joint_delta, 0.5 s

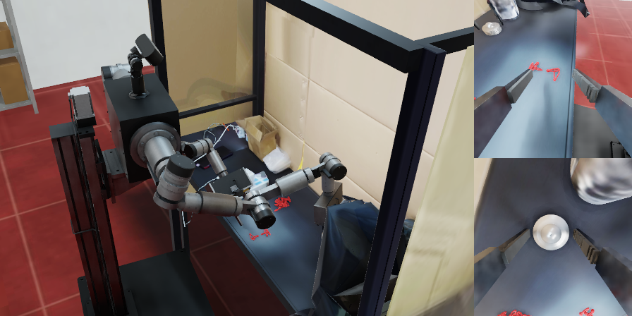R joints 155 -92 -82 -42 -14 100 47, 558 -335 26, 9 -11 -99, -79 -62 0, 64. L joints -88 -116 157 -93 5 66 10, 299 -186 60, 22 -74 -64, -96 -29 0, 59. Camera -256 -1455 1272, 31 76 -56, 93 -38 0

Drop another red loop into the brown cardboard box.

R500500501500499500499499 L510479480521492498540499
